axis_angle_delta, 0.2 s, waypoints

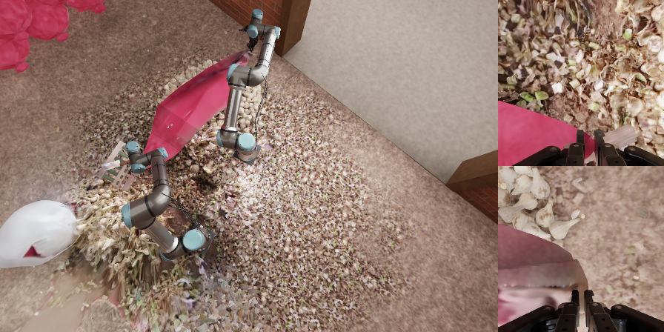R 346 -1101 212, 4 18 -98, -20 -96 -18, 9. L 596 135 190, 6 32 -94, 19 92 33, 14. Camera -276 161 1927, 12 -23 -97, -89 -46 0

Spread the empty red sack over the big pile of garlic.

right position: 0.0 0.2 -1.7; rotation: 0.98 -0.21 0.05 2.2; gripper: 0.0
left position: -0.1 -0.2 -2.3; rotation: -1.00 0.04 0.00 1.6; gripper: 0.0
